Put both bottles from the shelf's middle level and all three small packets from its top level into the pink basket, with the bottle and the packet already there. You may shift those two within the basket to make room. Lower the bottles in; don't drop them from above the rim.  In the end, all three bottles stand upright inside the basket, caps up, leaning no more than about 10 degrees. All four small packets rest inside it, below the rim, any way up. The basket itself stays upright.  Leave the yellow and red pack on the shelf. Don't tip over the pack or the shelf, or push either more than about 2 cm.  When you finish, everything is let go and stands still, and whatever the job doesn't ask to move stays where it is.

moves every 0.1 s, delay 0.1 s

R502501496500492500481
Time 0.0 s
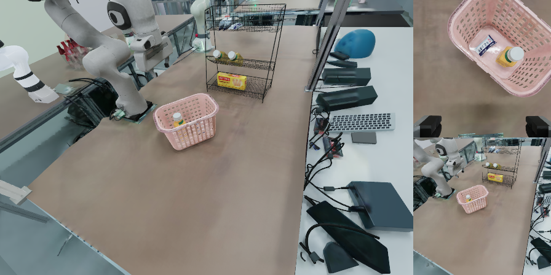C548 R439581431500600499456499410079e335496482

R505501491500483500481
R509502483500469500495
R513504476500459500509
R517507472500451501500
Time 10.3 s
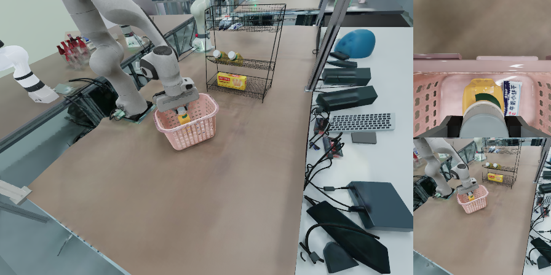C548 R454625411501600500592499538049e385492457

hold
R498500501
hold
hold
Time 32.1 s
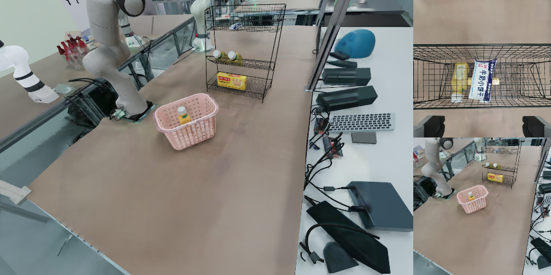C548 R530542506500600500586500449073e421510462

hold
hold
hold
hold
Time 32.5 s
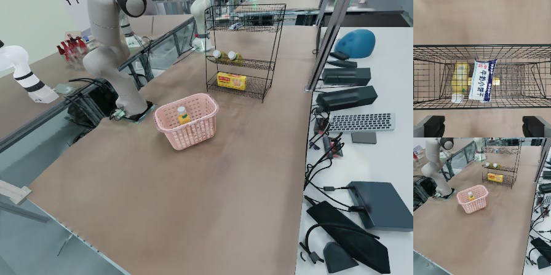C548 R530543506499600501586501449073e421511462

hold
hold
R500507504
R502514508
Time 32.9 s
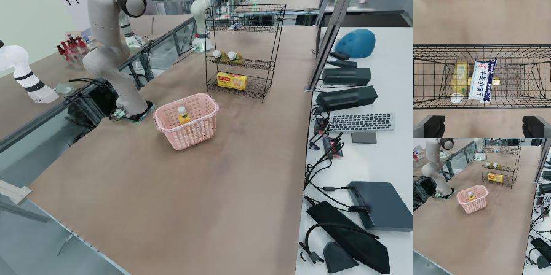C548 R530543506499600501586501450073e422511462

R504526512
R505536515
R505545512
R504549508
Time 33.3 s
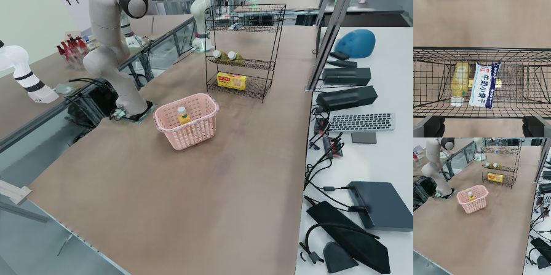C548 R531550509498600501587502451073e423512462

R502548504499502498500
R500546501499503498500
R498538499500503498500
R497531498500503498500
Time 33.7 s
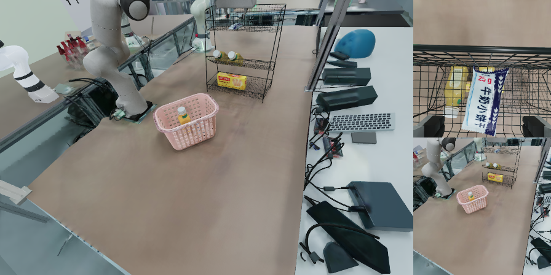C548 R532562511498600500588502452073e424513461

R497525498500503498500
R498522498500503498500
R498515499500503498500
R498510499500503498500
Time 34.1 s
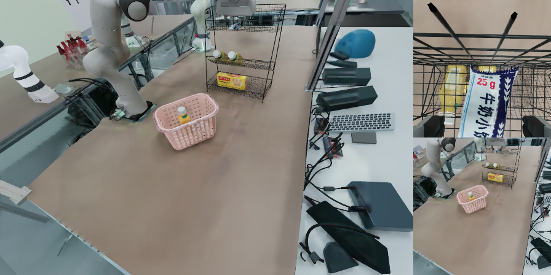C548 R532569511498600500588502452073e424514460

R499506499501503497500
R499504499501503497500
R499504498501503498500
R498503498500503498500
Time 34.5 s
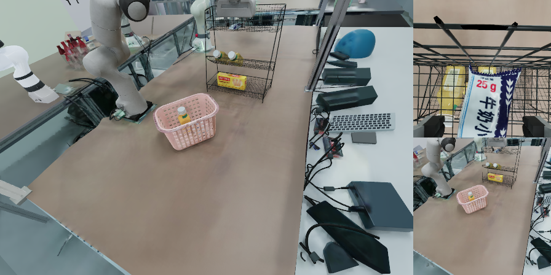C548 R532570511498600500587501452073e424514460

R497502498500503498500
R497500499
R496498500
R497497500
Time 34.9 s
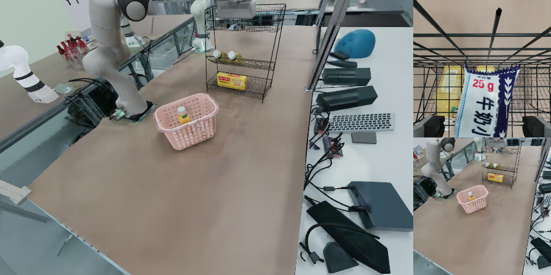C548 R532571510500600500586500449073e423513459

R498498500
hold
hold
hold
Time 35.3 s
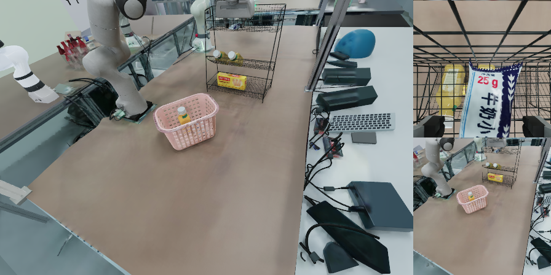C548 R531570510500600499586499449072e422512459

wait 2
R502501501
R501501501
R501501501
R501501501
R501501501501499501495
R501501501501499501495
R501501501501499501495
R501500501501499501495
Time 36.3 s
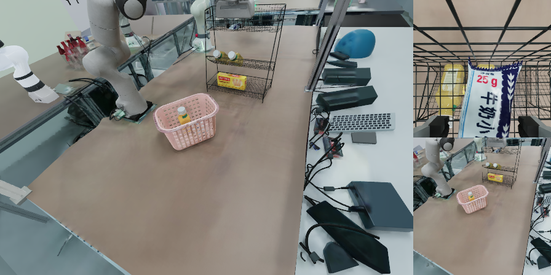C548 R531571510500600500586500449065e422512459

R501499501500499500495
R501499501500499500495
R501498501500499500495
R501498501500500500495
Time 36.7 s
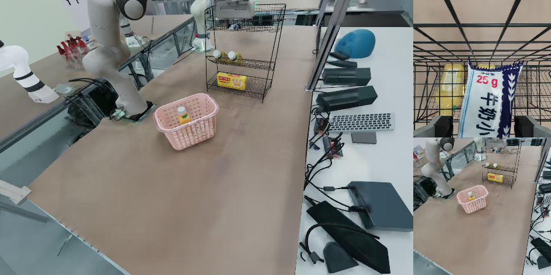C548 R531571510500600500586500450052e423512459

R501498501500500500495
R501499502500500500495
R500500501500500501495
R500501501500500501495
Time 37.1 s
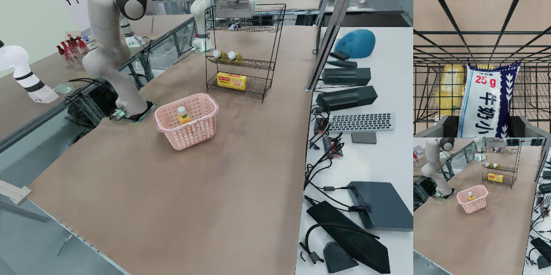C548 R531570510500600500586500450042e423512459

R500501500500500501495
R499500499500500501495
R499500499500500501495
R499500499500500501495
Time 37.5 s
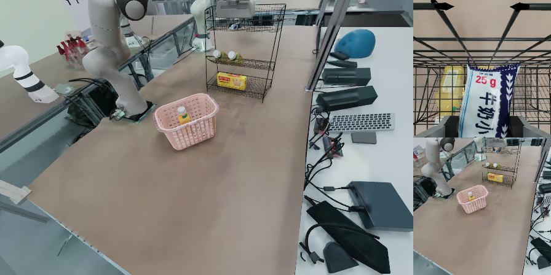C548 R532571510500600500586500450041e423513459

R499500499500500500495
R499500499500500500508
hold
hold
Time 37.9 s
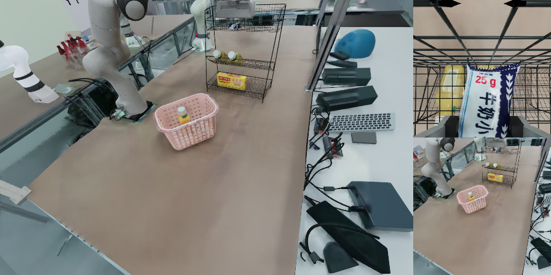C548 R532571510500600500586500450041e423513459

hold
R499490499
R499480499
R499460499
R499443500
R495438495
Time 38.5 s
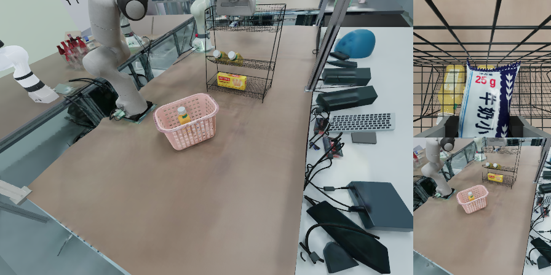C548 R532564510499600501586501450041e422512460

R491440489
R481458471
R472475455
R461491434499499499500
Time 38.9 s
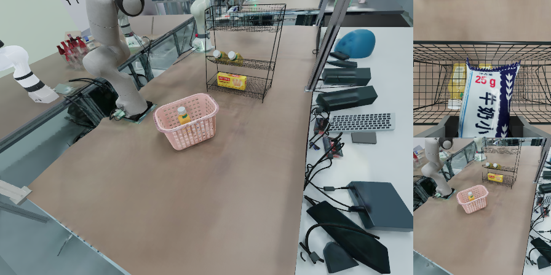C548 R529549505500600502587501450041e417508460

R451501418
R446513411496495495500
R442522408494491493500
R441534409492486489500
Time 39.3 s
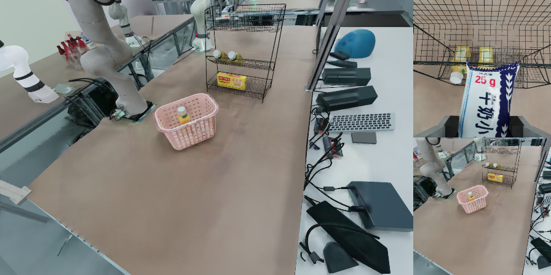C548 R520546485500600507589503455041e403499457

R440542409490482487500
R440547409489480485500
R440546407489479483500
R441544408490478483500e452497546
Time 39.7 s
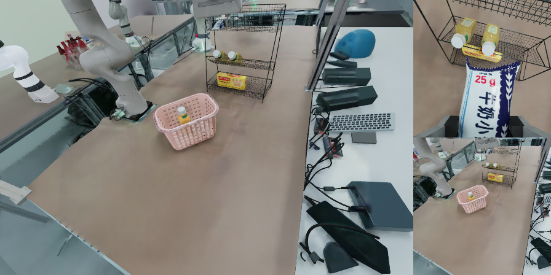C548 R505557457512599509597490478041e382491471

R443542409491477483500e462498526
R445542414493476483500
R448542418494475484500
R450544422495475484500
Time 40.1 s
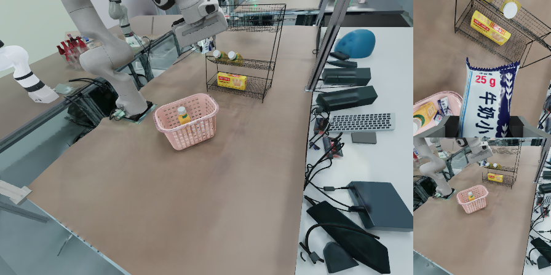C548 R491568429527596510596473503041e374490476

R453545425496475485500
R459553435496478487500
R467561443497480489500
R478566461497486492500
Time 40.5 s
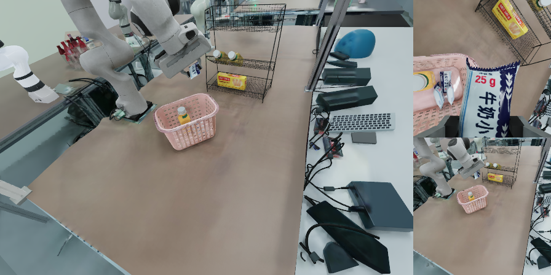C548 R477580406538591515588459526041e374490469

R487567474498490495500
R494557488498494498500
R498546496498497499500
R499528499
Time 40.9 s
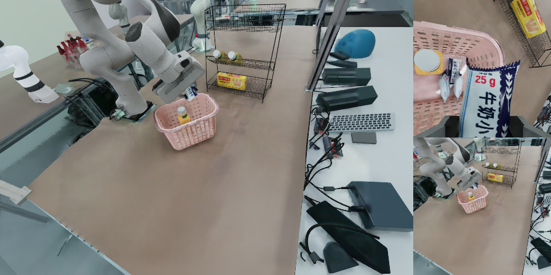C548 R473596400540590519583456533041e379490460

R499515501
R498507501
R498503501
R497503501
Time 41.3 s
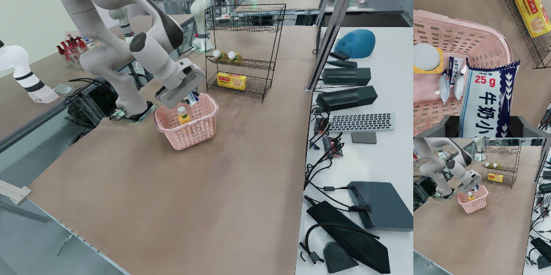C548 R474600399541589519583455534041e381491457

R497503501
R496503501
R497502501
R498500501
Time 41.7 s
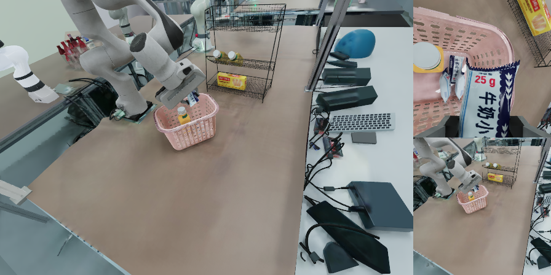C548 R473601399541590517583456534041e382491457

hold
R500498501
R500498501
hold
hold
